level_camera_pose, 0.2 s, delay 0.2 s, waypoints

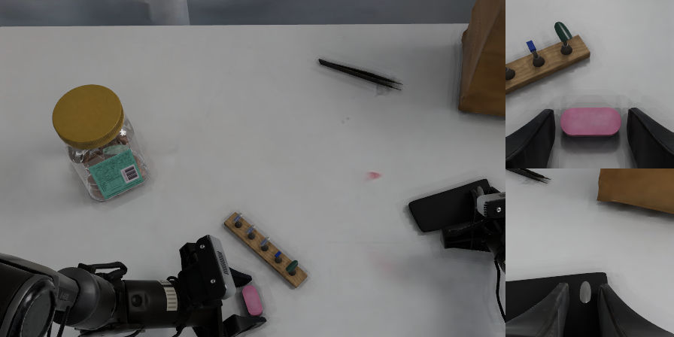R 280 861 419, -12 45 88, 99 1 14, 20. L -52 866 276, 70 68 22, 31 -1 -95, 53. Camera 881, -5 87 48, 100 5 0
R570715355488545588599501514020 L487717319570568522531499405053

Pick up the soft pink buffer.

R570715355488545588599501514004 L487717319570568523530500405033
